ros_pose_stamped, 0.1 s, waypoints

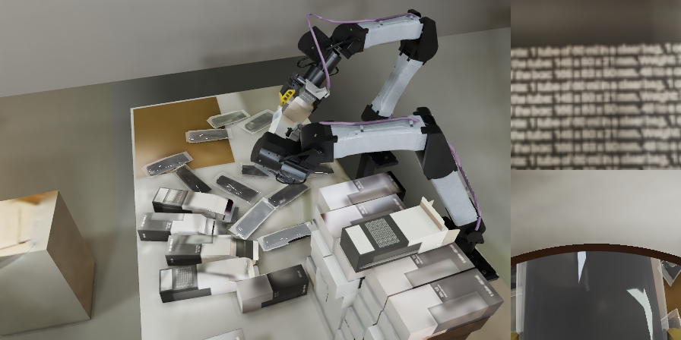R 336 -200 252, 66 14 -74, 73 -35 59, 50. L 445 -47 207, 5 -82 -57, -72 37 -59, 63. Camera 698 656 859, -21 -71 -68, -96 28 0
right_pose: {position: {x: 0.3364, y: -0.1997, z: 0.2523}, orientation: {x: 0.751, y: 0.551, z: 0.331, w: 0.149}}
right_gripper: {position: 0.0503}
left_pose: {position: {x: 0.4452, y: -0.0467, z: 0.2070}, orientation: {x: 0.356, y: -0.810, z: 0.436, w: 0.162}}
left_gripper: {position: 0.0629}

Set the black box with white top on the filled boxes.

right_pose: {position: {x: 0.3460, y: -0.2026, z: 0.2443}, orientation: {x: 0.752, y: 0.542, z: 0.345, w: 0.149}}
right_gripper: {position: 0.0432}
left_pose: {position: {x: 0.4456, y: -0.0476, z: 0.2080}, orientation: {x: 0.356, y: -0.811, z: 0.436, w: 0.161}}
left_gripper: {position: 0.0595}
